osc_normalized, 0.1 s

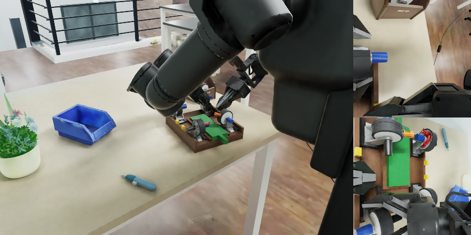R 352 -112 72, 14 74 -66, 98 -18 0, 0. L 437 -109 49, -6 -64 -76, -99 16 -5, 62. Camera -322 627 551, 69 -54 -47, -62 -79 0

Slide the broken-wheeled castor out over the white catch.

[0.000, 0.000, 0.000, 0.000, 0.000, 0.000, 1.00, 0.018, -0.001, -0.004, 0.000, 0.000, 0.000, -0.16]
